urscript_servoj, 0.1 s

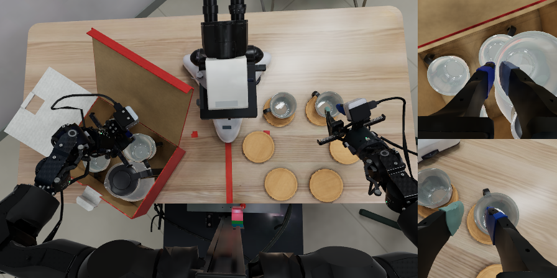R joints 13 67 -51 78 62 8 13, 334 -263 135, 76 31 -58, 37 -93 0, 24. L joints -41 -74 65 88 -60 -31 38, 258 259 141, 18 -31 -93, -78 -62 5, 5. Camera 143 -4 926, 14 7 -99, 1 -100 -7
servoj([0.2222, 1.1621, -0.8852, 1.3579, 1.0800, 0.1395, 0.2269]) # right
rq_move(195) # right
servoj([-0.7128, -1.2845, 1.1259, 1.5339, -1.0440, -0.5464, 0.6592]) # left
rq_move(241) # left

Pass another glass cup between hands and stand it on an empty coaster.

servoj([0.1810, 1.2428, -0.8903, 1.5159, 1.0630, 0.1262, 0.2302]) # right
rq_move(191) # right
servoj([-0.7917, -1.2784, 1.1082, 1.6100, -1.1653, -0.5399, 0.8549]) # left
rq_move(255) # left
